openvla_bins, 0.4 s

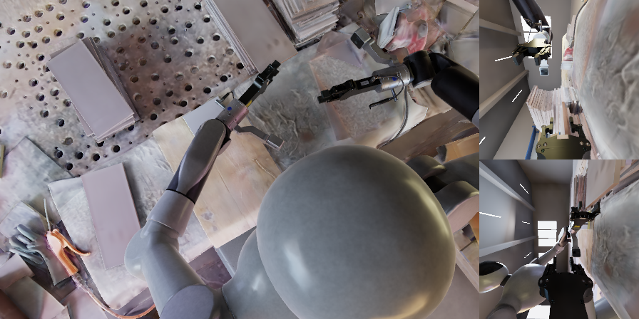R 218 -161 931, -96 27 -5, -1 15 99, 34. L 95 -247 1018, 66 -74 13, 1 18 98, 42. Camera 1100, 0 -16 -99

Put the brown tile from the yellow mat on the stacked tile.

128 128 128 128 128 128 124 134 129 115 128 128 128 157
